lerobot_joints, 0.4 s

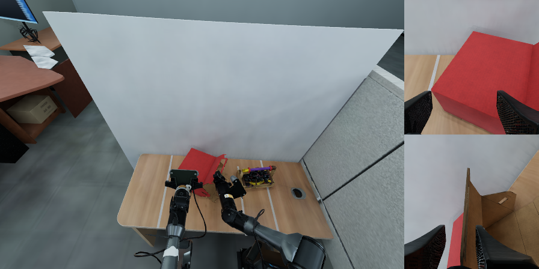R joints 52 70 -27 73 -42 11, 299 4 203, 94 18 -28, -16 -49 -86, 33. L joints -1 49 -32 5 24 -5, 275 169 204, 81 5 -58, 5 -100 -1, 72. Camera -120 79 924, 69 3 -72, 8 -100 3
{"right_j1.pos": 52.0, "right_j2.pos": 70.3, "right_j3.pos": -27.2, "right_j4.pos": 73.0, "right_j5.pos": -42.1, "right_j6.pos": 11.2, "right_grip.pos": 33, "left_j1.pos": -1.2, "left_j2.pos": 49.1, "left_j3.pos": -32.5, "left_j4.pos": 4.9, "left_j5.pos": 24.2, "left_j6.pos": -4.8, "left_grip.pos": 72}

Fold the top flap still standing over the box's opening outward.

{"right_j1.pos": 46.9, "right_j2.pos": 64.8, "right_j3.pos": -23.4, "right_j4.pos": 67.3, "right_j5.pos": -38.1, "right_j6.pos": 12.3, "right_grip.pos": 34, "left_j1.pos": -9.0, "left_j2.pos": 49.9, "left_j3.pos": -32.3, "left_j4.pos": 12.4, "left_j5.pos": 28.4, "left_j6.pos": -12.2, "left_grip.pos": 73}
